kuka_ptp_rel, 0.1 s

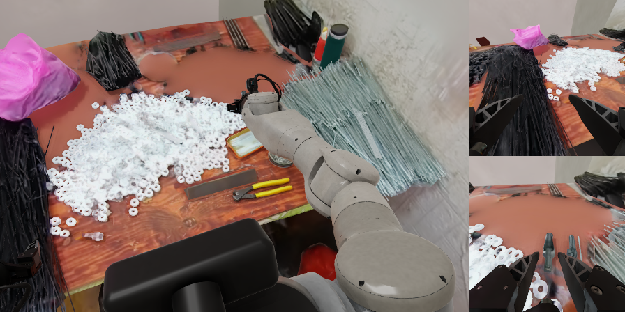R joints -38 -64 34 -38 68 20 -18, 688 -326 24, 76 -14 -64, -18 -98 0, 36. L joints 116 -81 -124 -134 7 49 -50, 359 312 156, 79 -19 -58, -25 -97 -2, 82. Camera -14 7 846, 52 -23 -82, -34 -94 4

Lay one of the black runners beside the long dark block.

R: PTP_REL {A1 0.14, A2 -0.60, A3 -0.21, A4 1.30, A5 -0.18, A6 -0.47, A7 0.56}
R: GRIP(37.4)
